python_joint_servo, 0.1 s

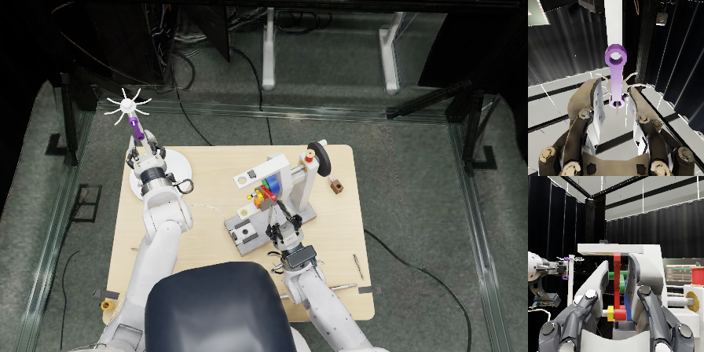R joints -99 -61 61 -111 -73 7 -46, 386 -100 353, 58 31 75, 46 -89 1, 18. L joints 76 -90 -72 -109 -69 -35 42, 571 244 365, 92 38 0, -38 92 1, 27. Camera 17 -44 1255, 44 -3 -90, -1 -100 2
right.servo_j([-1.721, -1.072, 1.061, -1.935, -1.277, 0.118, -0.809])
right.gripper.move(0.018)
left.servo_j([1.323, -1.571, -1.256, -1.905, -1.212, -0.613, 0.726])
left.gripper.move(0.027)

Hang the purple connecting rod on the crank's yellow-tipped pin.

right.gripper.move(0.019)
left.servo_j([1.298, -1.570, -1.270, -1.875, -1.232, -0.606, 0.712])
